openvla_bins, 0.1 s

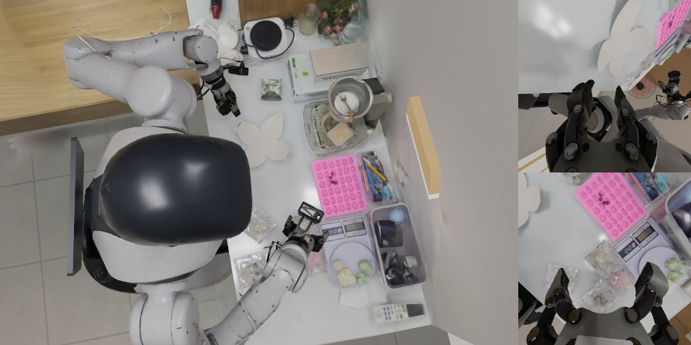R 152 167 1204, 35 -36 87, 87 46 -16, 121. L -88 -205 1311, 37 66 65, 67 29 -68, 33. Camera 1358, 0 -17 -98

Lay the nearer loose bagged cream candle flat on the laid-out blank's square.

110 127 140 121 122 120 255 128 128 128 128 128 128 71
